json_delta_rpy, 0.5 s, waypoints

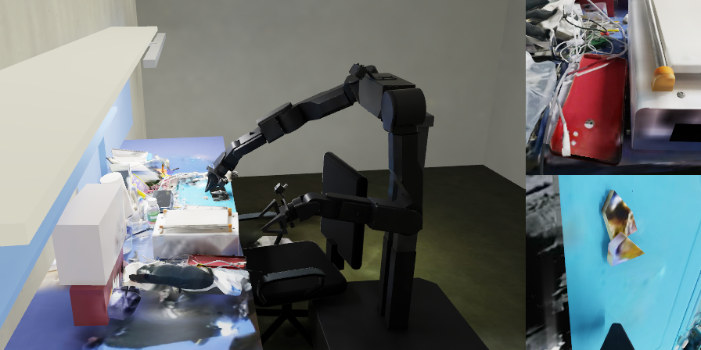R 635 -375 19, 60 2 -80, 79 17 59, 0. L 448 229 135, 94 0 -35, -1 -100 -2, 99. Camera 614 1724 848, -10 -93 -34, -99 11 0

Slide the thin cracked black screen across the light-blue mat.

{"right": {"position": {"x": -1.1, "y": 2.7, "z": -6.0}, "rotation": {"roll": -0.3, "pitch": 0.6, "yaw": 0.2}}}
